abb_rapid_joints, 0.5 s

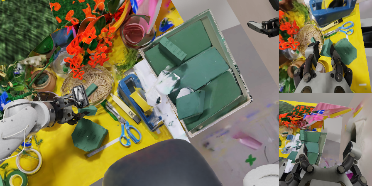R joints -56 30 47 -110 14 -15 11, 447 -473 383, 81 21 -55, 27 -96 3, 121. L joints -16 -50 49 -89 32 -29 9, 411 120 138, 4 -65 -76, -100 1 -6, 31. Camera 180 4 1281, 18 -7 -98, -35 -94 0
T_ROB_R: MoveAbsJ [-56.2,30.2,47.2,-109.5,13.6,-15.0,11.0], vmax, fine, tool0;
T_ROB_R: g_MoveTo 120.6;
T_ROB_L: MoveAbsJ [-16.1,-50.3,49.1,-89.0,31.6,-28.5,9.1], vmax, fine, tool0;
T_ROB_L: g_MoveTo 31.2;

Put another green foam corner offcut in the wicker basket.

T_ROB_L: MoveAbsJ [2.8,-49.1,38.5,-83.1,15.5,-9.6,12.8], vmax, fine, tool0;
T_ROB_L: g_MoveTo 0.0;
